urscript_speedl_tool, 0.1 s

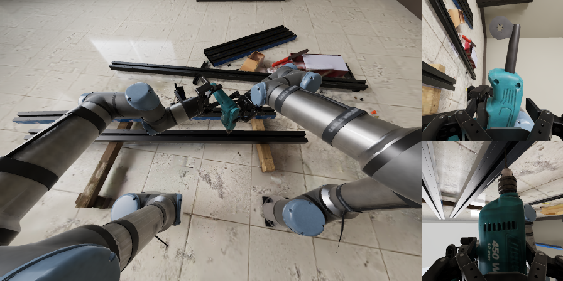R 67 471 329, -82 32 -48, 50 -1 -87, 80. L 36 404 391, 87 -1 49, 0 -100 -1, 88. Camera 752, -1 91 41, 100 2 0

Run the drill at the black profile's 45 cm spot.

speedl(in_tool([0.008, -0.001, 0.006, 0.00, 0.00, 0.00]), a=5) # right
rq_move(139) # right
speedl(in_tool([0.000, -0.006, 0.000, 0.00, 0.00, 0.00]), a=5) # left
rq_move(1) # left
